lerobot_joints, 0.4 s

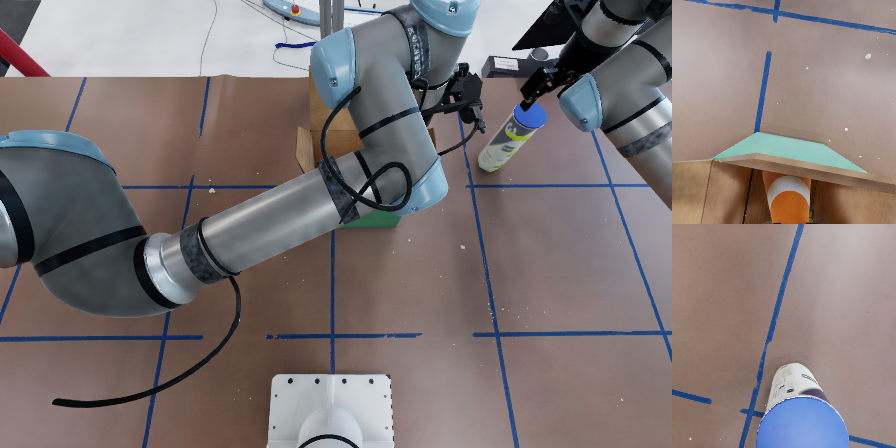R joints 71 -58 89 -103 131 11, 666 -469 250, 0 0 -100, 25 -97 0, 88. L joints -37 -170 -62 -78 -115 18, 537 -139 254, 0 -1 -100, -99 -14 0, 22. Camera 188 -8 796, 35 -1 -94, -2 -100 1
{"right_j1.pos": 71.4, "right_j2.pos": -57.7, "right_j3.pos": 88.6, "right_j4.pos": -102.5, "right_j5.pos": 130.7, "right_j6.pos": 11.4, "right_grip.pos": 100, "left_j1.pos": -37.4, "left_j2.pos": -170.4, "left_j3.pos": -62.4, "left_j4.pos": -77.8, "left_j5.pos": -115.4, "left_j6.pos": 18.4, "left_grip.pos": 25}

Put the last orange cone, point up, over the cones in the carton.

{"right_j1.pos": 70.6, "right_j2.pos": -57.8, "right_j3.pos": 87.2, "right_j4.pos": -100.4, "right_j5.pos": 130.4, "right_j6.pos": 13.1, "right_grip.pos": 100, "left_j1.pos": -36.7, "left_j2.pos": -169.4, "left_j3.pos": -61.1, "left_j4.pos": -80.0, "left_j5.pos": -114.9, "left_j6.pos": 17.8, "left_grip.pos": 0}
